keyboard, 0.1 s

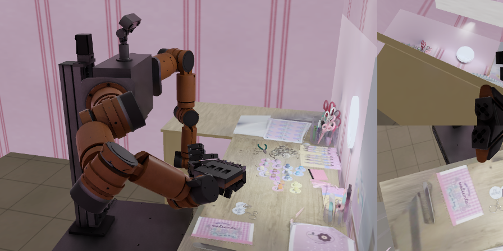R 94 730 1273, -14 97 18, -95 -9 -29, 50, tips -96 -74 149, -103 -125 153, -80 -143 150, -37 -90 43, -19 -109 34. L 134 848 1767, 96 0 -27, -10 -92 -37, 36, tips -97 78 145, -94 112 147, -70 130 147, -37 91 42, -18 109 34. Base. Camera 856, 0 34 94, 100 0 0

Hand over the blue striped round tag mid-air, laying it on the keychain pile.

R> x1 L> x1
